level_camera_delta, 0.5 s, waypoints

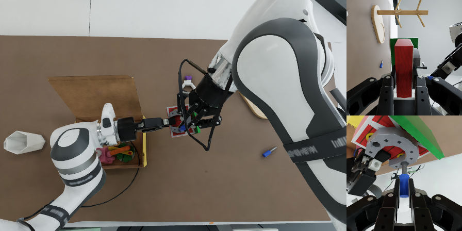R 44 491 49, -44 73 -53, 81 7 -58, 15. L 7 562 65, 98 7 17, 7 -100 2, 28. Camera 751, 2 99 15, 100 -2 0

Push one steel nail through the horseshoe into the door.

R498508502501500498485 L500498500501501500472
